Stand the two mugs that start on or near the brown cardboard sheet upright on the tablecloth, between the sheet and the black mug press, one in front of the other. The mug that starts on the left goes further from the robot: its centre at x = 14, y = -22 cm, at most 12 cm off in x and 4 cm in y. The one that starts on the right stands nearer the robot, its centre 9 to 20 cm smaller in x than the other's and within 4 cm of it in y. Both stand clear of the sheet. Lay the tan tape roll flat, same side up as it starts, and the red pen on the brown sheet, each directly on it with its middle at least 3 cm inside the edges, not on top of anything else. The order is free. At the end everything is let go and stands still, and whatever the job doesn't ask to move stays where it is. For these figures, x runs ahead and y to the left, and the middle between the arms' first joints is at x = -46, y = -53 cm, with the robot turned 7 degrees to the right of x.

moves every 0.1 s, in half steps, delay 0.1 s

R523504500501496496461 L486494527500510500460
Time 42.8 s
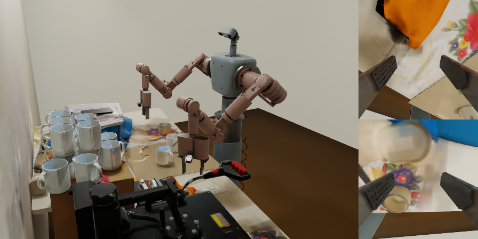C520 R444687787498600500468499595081e481653821 L517689589501600497410502544081e549656628

R547508500503494491461 L472490554500518500460
R577514500505492487483 L453482589502528501479
R596516498506488483495e516514514 L443478611503536499492
R598518499506488483500e513512517 L438476620503540499500
R588516504507486486500 L437476622503540499500
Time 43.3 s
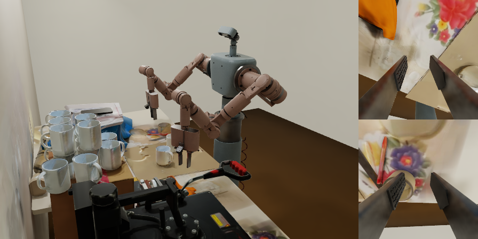C520 R461690786508600504461500592043e484656822 L506685608500600497422502562040e545653637

R568512501505490487500 L438482620503540499500
R554508498503494491500 L439490618503540499500
R527504501502496494500 L439496618502540501500
R506502502 L439498618500542500500
Re486482527 L444500610501538498500
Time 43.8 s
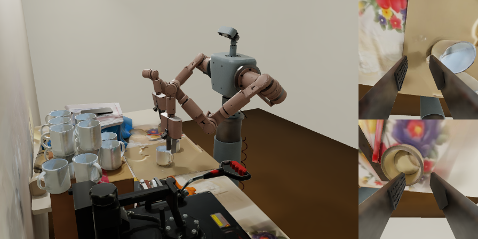C520 R475692786515599508454500589043e486658824 L490682639500600499448501585039e540647639

Re484476533 L447498602501536498500
R495498507 L457498580500528500500
R499498504 L468498559500520500500
L485498529501510498500
Re491484520 L497498508e493488489
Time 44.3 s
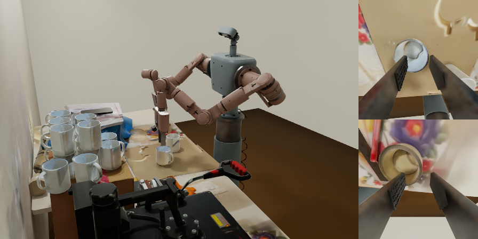C520 R475692787516598508455500589043e485656827 L478682661500600500471500596039e533636638

Re491484520
L503502497
L503502497
L503502499
hold
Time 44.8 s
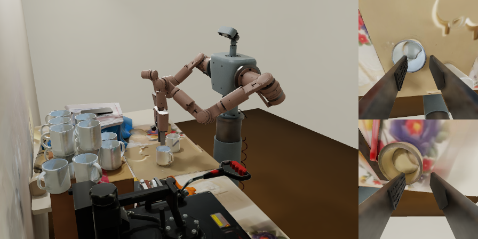C520 R475692787516598508454500589043e484655829 L478681661500600499471501596039e532634637

hold
hold
hold
hold
R488516504 L498516512
R476532508 L495532526
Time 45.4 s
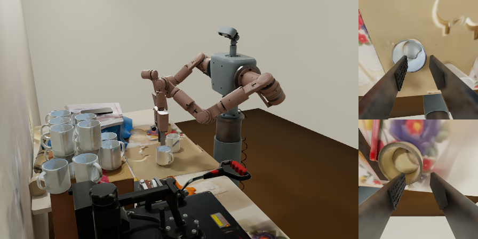C520 R475693787516598508454500589043e484654830 L478682662500600500471501596039e532634637

R483548507 L499550521
R494560504e509496541 L501560509e509518474
R501548503e503490539 L501550503e504510465
R502532507 L503536492
R499518502 L501520496
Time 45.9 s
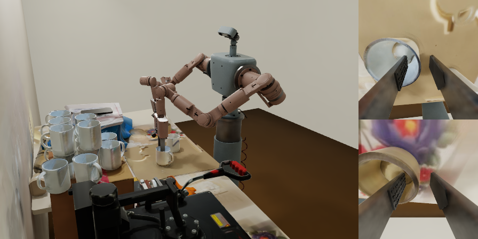C520 R472704788516598508455500589043e486654837 L477693665500600500471500596039e534637634

R502510501 L500510500
R502504501500500500464e494490511 L500504500500500500467e495490479
R500500500500500500464e494488511 L500500500500500500467e495488479
R497498501500500500487 L499500496499500502488
hold
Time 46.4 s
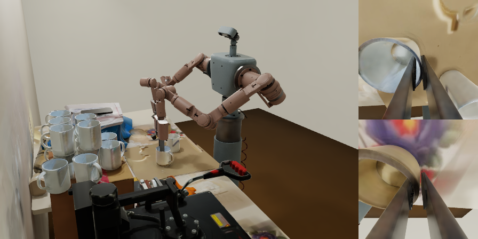C520 R472706788516598508455500589010e485653838 L478695665500600500471500596008e533636631

hold
hold
R500484500500500500490 L500482500500500500493
R500466500 L500466500500500500493
R500450500 L498450499500500500493
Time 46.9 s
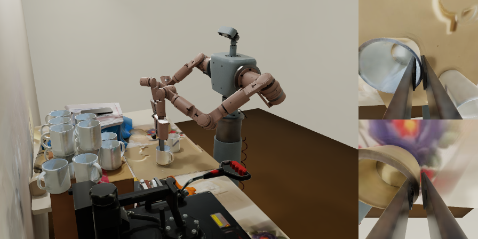C520 R472704788516598508455500589010e485652838 L478694665500600500471500596008e533636631

R498442499e470460502 L498442499e481454483
R498464499e476468506 L497462501e485464482
R496488501 L497486497
hold
hold
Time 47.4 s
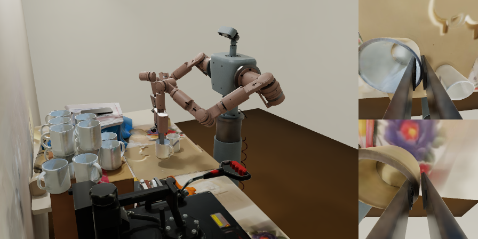C520 R472695788516598508455500589010e480647836 L477685665500600500471500596007e531630628

hold
R496500471500504500490 L498500476
R491500442500508500490 L498502453
R489498400500510500490 L495502420
R485498376500512500490e476484394 L493502400
R483496362497512501490e479476386 L492502387e514490418
R481496364499514502490 L492502385e516488421
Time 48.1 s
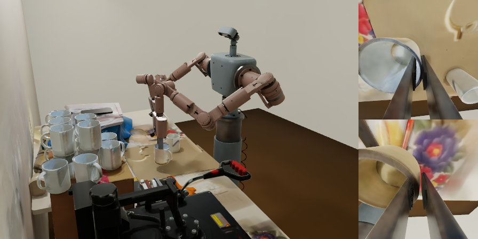C520 R469696767517598507464499593010e477646819 L476686648500600500472500596007e533630618

R484496365500514500490 L493502383
R485496363498514499490 L492502385
R485496363498514499490 L492502385
R485496363500514500490 L492502385
R485494363499514502490 L493504387
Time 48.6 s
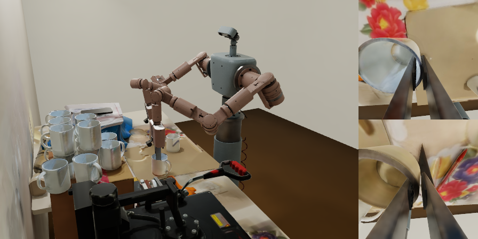C520 R464696733518598505478500598010e477637789 L475687620501600500472500596007e537627601

R487494364499514502490 L492508391e514490467
R490512384500510500490 L494524415e513502481
R494530404500508500490 L496540441
R497538442 L499540466
R503534467 L500534481
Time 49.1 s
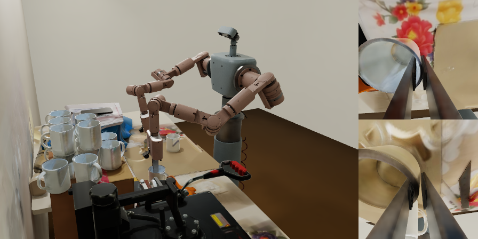C520 R460701705518598502489500599010e484617762 L473692598500600500471500596007e540626593

R502520488500500500504 L501522492500500500507
R504508495 L501512498
R501502496501500498526 L500504500500500500524
R501500498501500498526 L500500500500500500524
R501498498500500500511 L500500500500500500510
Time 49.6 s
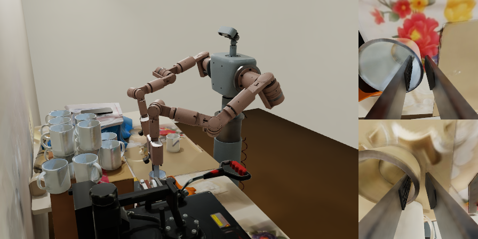C520 R459704703517599502489500599030e488609755 L473696597501600500471500596026e541627593

hold
hold
hold
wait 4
R500470500 L500468500
R499438502 L499438502
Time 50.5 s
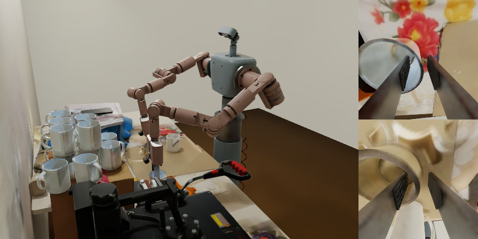C520 R460704703517598503489499599035e487611757 L473695597500600500471500596031e541627593

R502422535499504504500 L505424534499500502507
R506424572499508510500e452646612 L515422565499500502507
R525466628500504513500e458668642 L526454600
R532500660502508513500e473656652 L530484623e487546561
R532526673504510512500e488632653 L533500633e485554578
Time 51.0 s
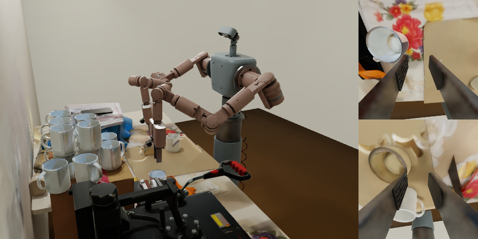C520 R461688714512599499495501600035e481628773 L477680611499600499470500595038e539626597

R524538659502510511500 L532502637
R517534636500510511500 L535500635
R517530625501510509500 L535500635
R514524598502508507500 L535500635
R509518575502506505500 L535498635
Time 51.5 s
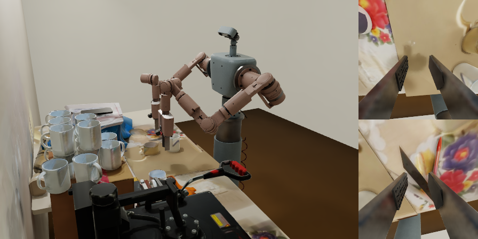C520 R467695749502600500504500600035e481650804 L485680645499600500470500595038e536636617

R506510538 L535498635e487498572
R502504513e491492526 L535498635e487488567
Re487484519 L532496624
R499500504 L529496616
L524498593
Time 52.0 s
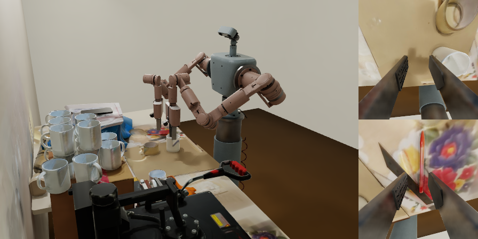C520 R469697757501600501505499600035e481652813 L494679678500600499470500595038e533636635

L519498573e484464515
L509498535
Re492490510 L502498507
Re492492510
hold
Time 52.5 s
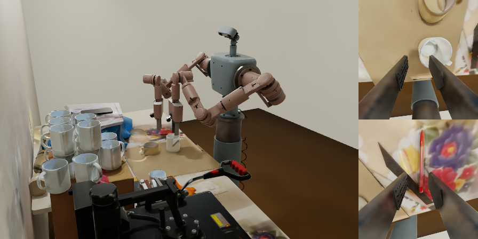C520 R469697757501600501506499600035e481651814 L497679690499600500471499596038e531632640

hold
hold
R495518507 L495522507
R491536514 L491544514
R491548514 L494560511
R494556511 L499568504
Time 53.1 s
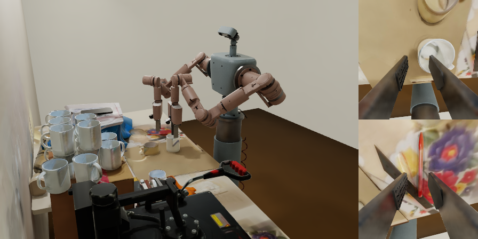C520 R467701758500600500505500600035e481652817 L496685691499600500471500596038e532634641

R497544508 L502556501
R501532504 L502540501
R502518501 L500522500e511520510
R502510501e496494511 L501510498e511518512
R500504500500500500471e494492511 L503504503501500498469
